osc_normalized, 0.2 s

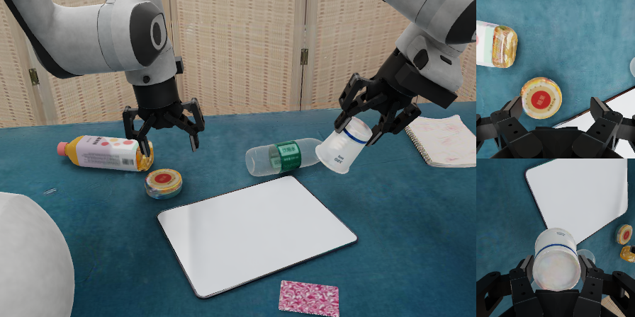R 507 -221 151, 14 46 -88, 1 88 47, 55. L 587 112 84, 2 -13 -99, -8 -99 13, 85. Camera -158 51 522, 85 -8 -53, -9 -100 0

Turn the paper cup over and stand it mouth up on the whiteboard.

[0.048, 0.199, 0.024, 0.303, -0.057, -0.099, -0.30, -0.048, -0.060, 0.094, -0.282, -0.064, 0.107, -1.00]
